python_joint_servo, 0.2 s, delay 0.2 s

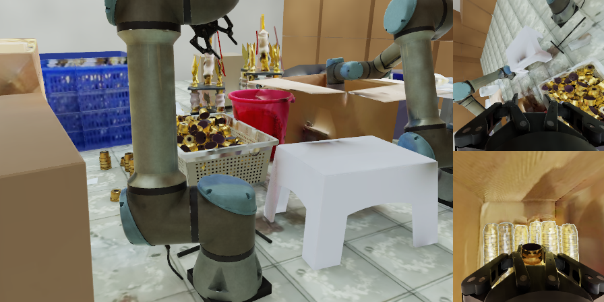R joints 74 -69 100 -115 -93 -17, 563 -468 88, -14 -1 -99, -3 100 0, 46. L joints 65 -81 69 -69 -132 14, 448 173 472, -38 -55 -74, 43 61 -67, 64. Camera -580 765 541, 82 -47 -32, -50 -87 0
right.servo_j([1.289, -1.196, 1.753, -2.007, -1.623, -0.298])
right.gripper.move(0.046)
left.servo_j([1.132, -1.421, 1.206, -1.212, -2.298, 0.241])
left.gripper.move(0.064)

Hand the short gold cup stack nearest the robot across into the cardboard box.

right.servo_j([1.288, -1.208, 1.742, -1.982, -1.624, -0.298])
right.gripper.move(0.088)
